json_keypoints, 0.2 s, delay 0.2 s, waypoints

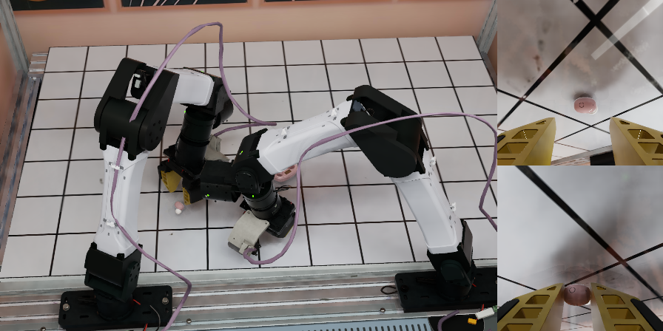R 166 4 26, 25 -23 -94, 67 74 -1, 22. L 245 188 39, -24 26 -94, -75 -66 1, 39. Camera -672 116 1124, 67 -5 -74, -7 -100 0
{"right": {"points": [136.3, 31.8, 138.7, 151.8, -11.8, 26.0, 179.7, 19.1, 25.6]}, "left": {"points": [273.8, 157.3, 151.0, 222.8, 168.8, 38.9, 267.3, 208.2, 38.5]}}

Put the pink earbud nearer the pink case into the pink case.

{"right": {"points": [135.5, 30.7, 155.7, 157.4, -3.4, 41.6, 178.6, 20.0, 43.1]}, "left": {"points": [273.4, 157.3, 151.1, 223.0, 168.9, 39.0, 266.7, 207.7, 38.6]}}
